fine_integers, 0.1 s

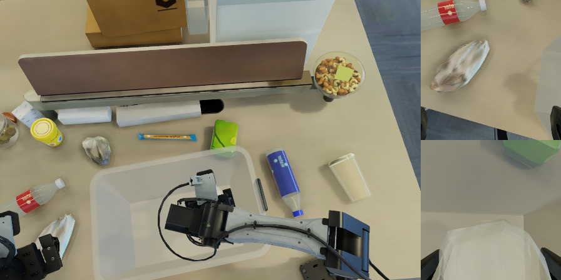R 287 -36 108, 54 -21 -82, -13 -98 16, 76. L 269 358 302, 46 1 -89, 1 -100 -1, 98. Camera 112 30 951, 37 -14 -92, -35 -94 0
28690,-3647,10766,28207,-1080,8449,7588,26855,35764,30200,-30385,-25,-7388,9820

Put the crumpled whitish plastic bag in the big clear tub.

28916,-4425,6926,28159,-1297,8303,3585,26858,35762,30207,-30385,-24,-7393,9820
